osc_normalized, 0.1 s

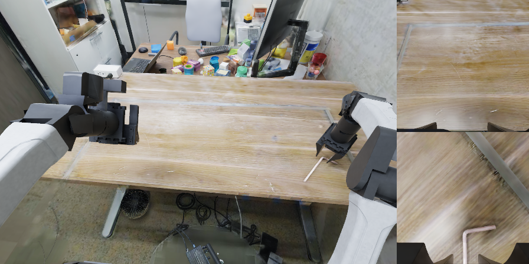R 446 -406 35, 18 -13 -98, -67 -74 -2, 36. L 335 244 202, 71 -2 -70, -2 -100 1, 73. Camera -21 -6 624, 69 7 -72, 9 -100 -1

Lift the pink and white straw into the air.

[-0.003, 0.003, -0.016, 0.005, 0.005, 0.000, -0.01, 0.000, 0.000, 0.000, 0.000, 0.000, 0.000, -0.97]
